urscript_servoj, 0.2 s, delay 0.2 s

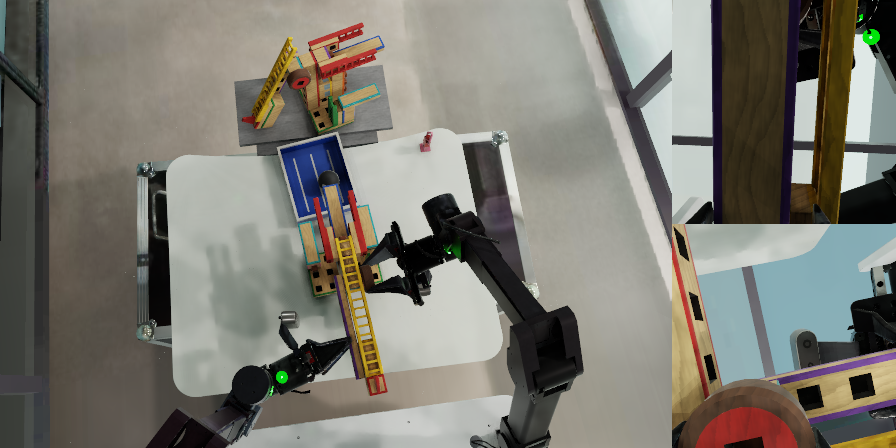R joints 10 115 82 -57 -68 107, 335 -64 194, -19 90 -38, -95 -8 29, 52. L joints -40 99 16 83 31 -91, 219 -5 195, 33 -94 -1, 4 0 100, 42. Camera 150 25 1200, 29 -4 -96, -13 -99 0
servoj([0.1739, 2.0019, 1.4349, -0.9980, -1.1868, 1.8755]) # right
rq_move(115) # right
servoj([-0.6954, 1.7233, 0.2750, 1.4403, 0.5346, -1.5800]) # left
rq_move(142) # left

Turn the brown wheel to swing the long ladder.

servoj([0.1741, 2.0019, 1.4354, -0.9979, -1.1861, 1.8823]) # right
rq_move(157) # right
servoj([-0.5131, 1.5232, 0.1320, 1.3336, 0.6788, -1.3391]) # left
rq_move(139) # left
